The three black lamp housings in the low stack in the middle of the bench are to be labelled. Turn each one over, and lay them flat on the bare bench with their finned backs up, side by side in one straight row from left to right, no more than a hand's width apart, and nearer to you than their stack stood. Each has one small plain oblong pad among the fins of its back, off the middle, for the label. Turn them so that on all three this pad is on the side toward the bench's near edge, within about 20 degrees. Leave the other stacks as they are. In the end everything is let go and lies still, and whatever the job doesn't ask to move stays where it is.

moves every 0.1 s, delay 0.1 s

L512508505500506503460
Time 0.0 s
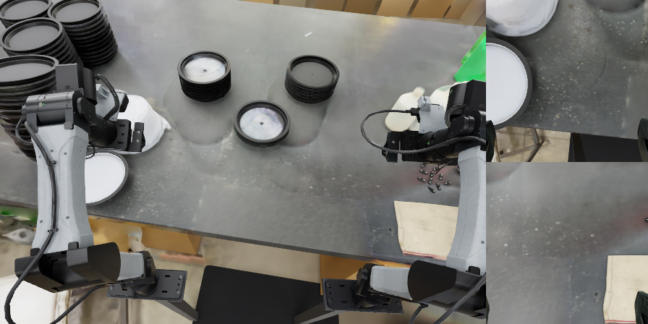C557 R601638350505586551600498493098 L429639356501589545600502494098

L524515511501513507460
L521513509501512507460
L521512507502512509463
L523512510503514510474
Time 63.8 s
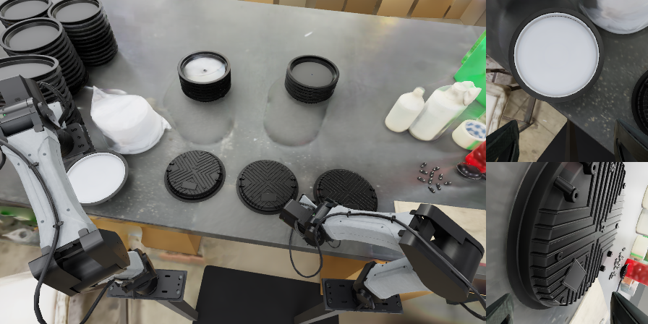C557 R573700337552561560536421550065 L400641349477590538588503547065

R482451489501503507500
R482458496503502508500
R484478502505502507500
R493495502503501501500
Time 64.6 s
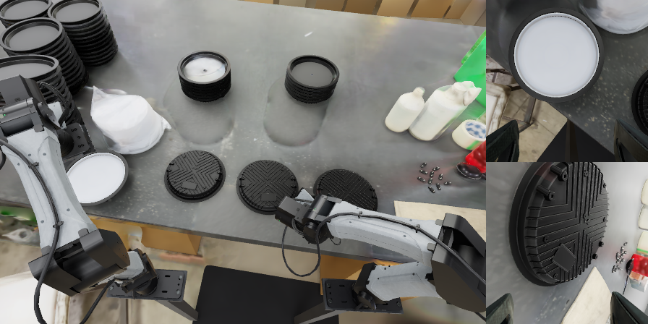C557 R568689334549565558543424549065 L400641349477590538588503547065

R498497503
R499497503
R500498502
R501498501
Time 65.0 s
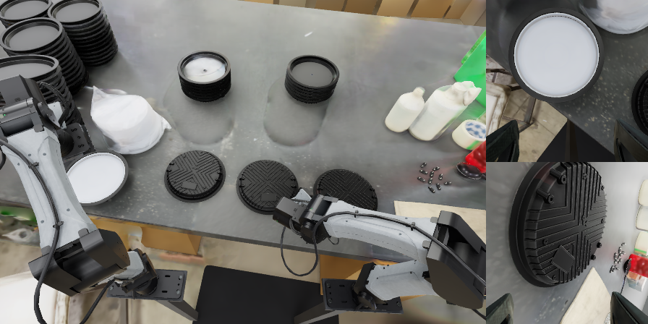C557 R568688335550564559542423548065 L400641349477590538588503547065

hold
hold
hold
hold
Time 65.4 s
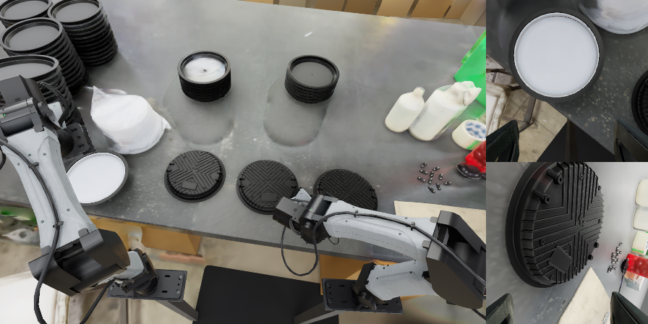C557 R568688335550563559542423548065 L400641349477590538588503547065

R508494500498507504532
R517488501497514508532
R522484502497519514516
R524483501498522517500
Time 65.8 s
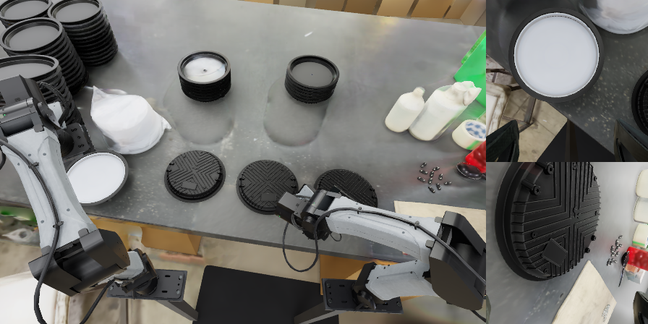C557 R573684336554566553549425544097 L400641349477590538588503547065

R523483499498522518500
R522485498497521518500
R522485498498521518500
R522484498499521518500
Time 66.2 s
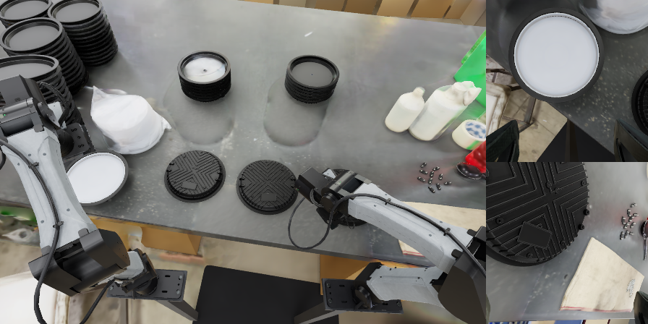C557 R582677336554574540569434530097 L400641349477590538588503547065

R522484499500520518500
R522484499501519519500
R522483499502518519500
R521483499502518518500
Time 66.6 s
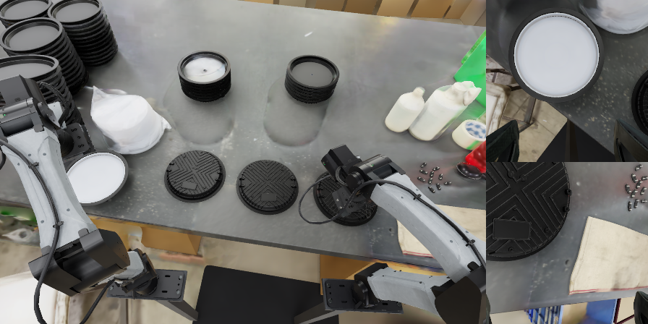C557 R592671336550581530583445508097 L400641349477590538588503547065

R520482499503517518500
R520482500504517518500
R520482500505516518500
R520481501507516518500
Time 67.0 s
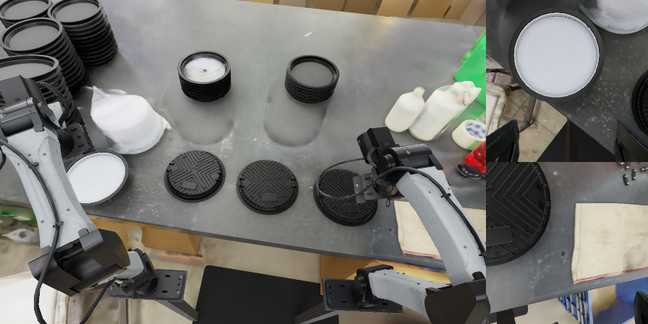C557 R601664336544587524590459484097 L400641349477590538588503547065

R520481502508515517500
R520481502509515517500
R520481503509515516500
R520481504510515516500
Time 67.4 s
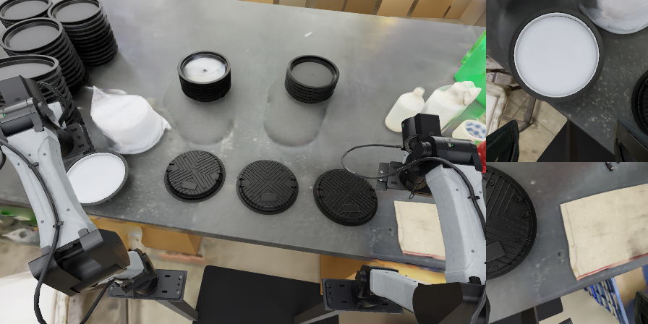C557 R611656335538589524588473461097 L400641349477590538588503547065

R520481506511514515500
R521480506513514514500
R522480507514514513500
R522479507515515513500
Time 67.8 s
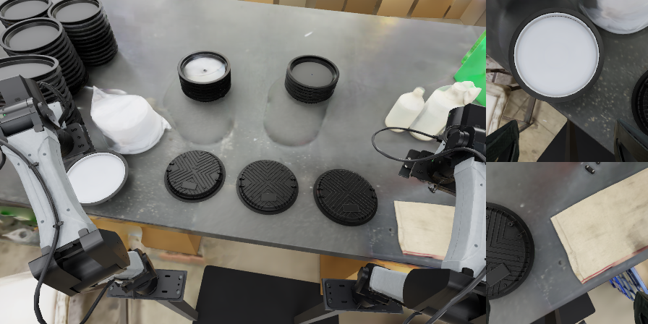C557 R621648336534589528580488441097 L400641349477590538588503547065

R523478508516516512500
R524477508517516511500
R514486507513510509500
R504493507508504507500
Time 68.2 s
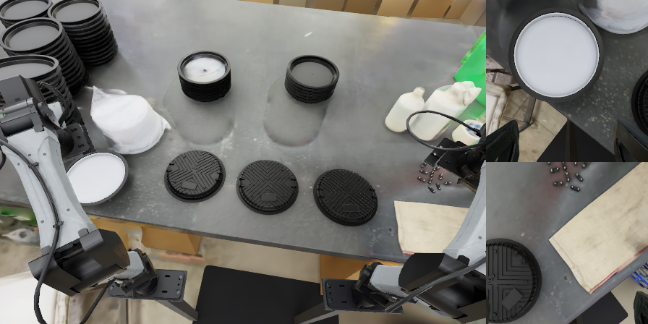C557 R631641336535587534568502426097 L400641349477590538588503547065

R498498507505500505500
R498499506504500503500
R498499504504500503500
R498499504504500503500
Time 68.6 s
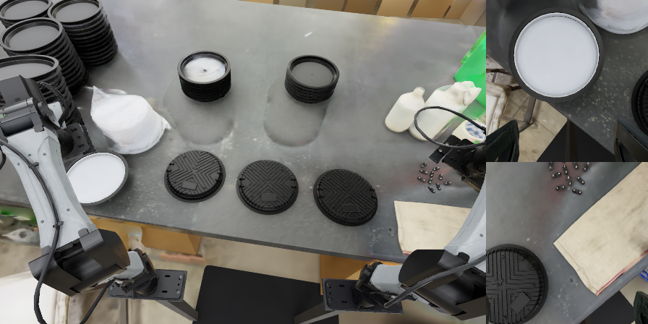C557 R630641337533587536567505426097 L400641349477590538588503547065

R499499503503500502500
hold
hold
hold
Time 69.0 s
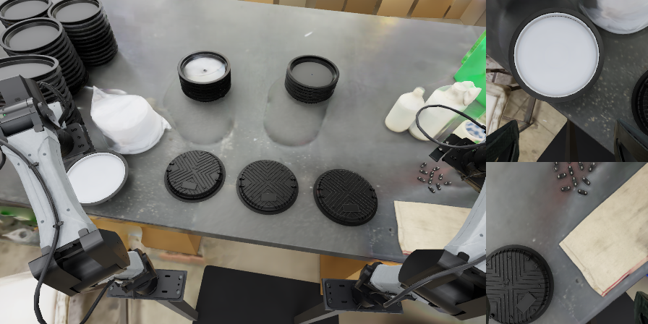C557 R630641338532587538567508426097 L400641349477590538588503547065

hold
hold
hold
hold
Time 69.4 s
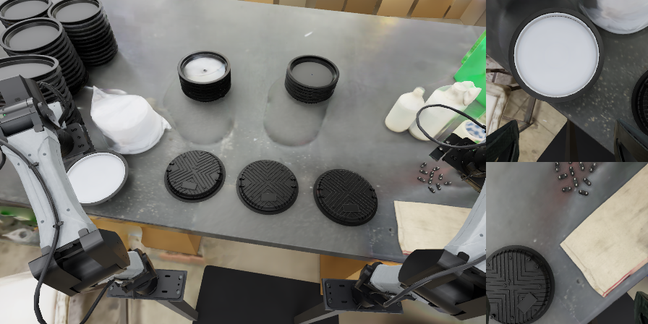C557 R630641338532587538567508426097 L400641349477590538588503547065

hold
hold
hold
hold
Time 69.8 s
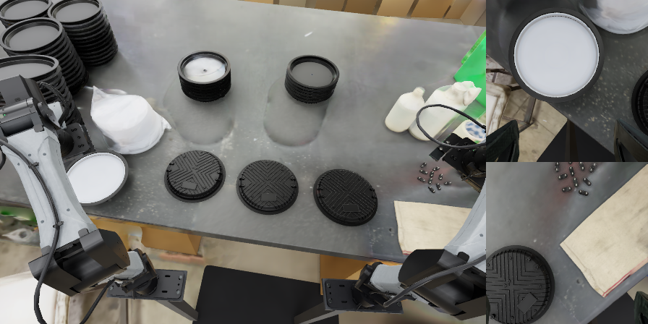C557 R630641338532587538567508426097 L400641349477590538588503547065

hold
hold
hold
hold
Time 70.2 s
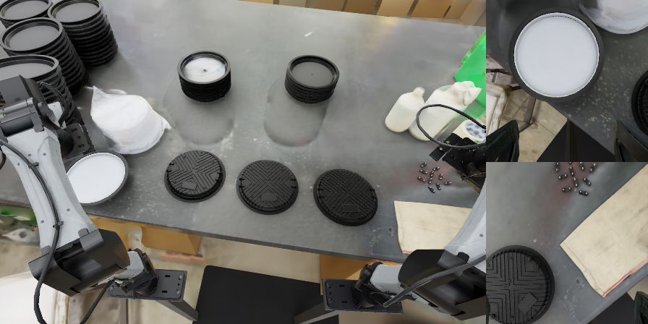C557 R630641338532587538567508426097 L400641349477590538588503547065

done
